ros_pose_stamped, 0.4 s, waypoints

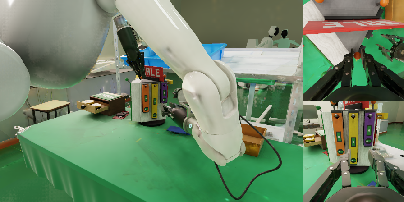R 359 -139 142, 66 75 -1, 75 -66 1, 37. L 397 13 254, 5 -40 -92, -19 -90 38, 16. Camera -435 -534 422, 82 49 -28, 51 -86 0
right_pose: {position: {x: 0.3593, y: -0.1388, z: 0.1424}, orientation: {x: -0.645, y: -0.295, z: -0.643, w: 0.289}}
right_gripper: {position: 0.0372}
left_pose: {position: {x: 0.3967, y: 0.0131, z: 0.2539}, orientation: {x: 0.975, y: -0.089, z: 0.042, w: 0.200}}
left_gripper: {position: 0.0160}

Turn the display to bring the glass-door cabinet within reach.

right_pose: {position: {x: 0.3595, y: -0.1388, z: 0.1427}, orientation: {x: -0.645, y: -0.295, z: -0.643, w: 0.290}}
right_gripper: {position: 0.0376}
left_pose: {position: {x: 0.3955, y: -0.0088, z: 0.2528}, orientation: {x: 0.976, y: -0.041, z: 0.031, w: 0.213}}
left_gripper: {position: 0.0153}
